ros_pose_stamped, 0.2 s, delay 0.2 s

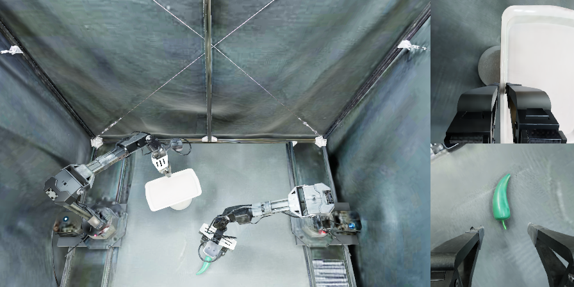R -120 -9 77, -51 29 -81, 49 87 1, 53. L 189 177 157, -33 -34 -88, -84 -33 44, 6. Camera -227 -5 1251, 46 -2 -89, -1 -100 2
right_pose: {position: {x: -0.1197, y: -0.0086, z: 0.0771}, orientation: {x: -0.239, y: -0.921, z: -0.082, w: 0.296}}
right_gripper: {position: 0.0534}
left_pose: {position: {x: 0.1886, y: 0.1774, z: 0.1570}, orientation: {x: 0.813, y: -0.528, z: -0.047, w: 0.241}}
left_gripper: {position: 0.0065}

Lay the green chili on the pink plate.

right_pose: {position: {x: -0.1273, y: -0.0087, z: 0.0745}, orientation: {x: -0.235, y: -0.921, z: -0.076, w: 0.302}}
right_gripper: {position: 0.0539}
left_gripper: {position: 0.0000}
